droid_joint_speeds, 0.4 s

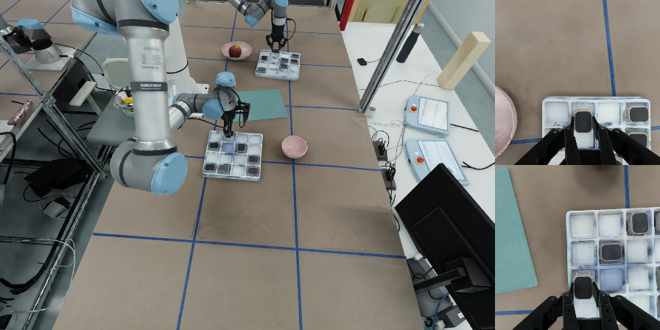R joints 21 -84 115 -78 104 78, 283 -276 50, 0 0 -100, -5 -100 0, 39. L joints -51 -103 -90 -111 -123 -134, 511 455 51, 0 0 -100, 99 -11 0, 39. Camera 408 -1126 995, -2 57 -82, 100 6 2

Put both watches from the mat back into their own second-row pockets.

[0.00, 0.00, 0.00, 0.00, 0.00, 0.00, 1.00, 0.00, -0.01, 0.00, 0.00, 0.00, 0.00, 1.00]
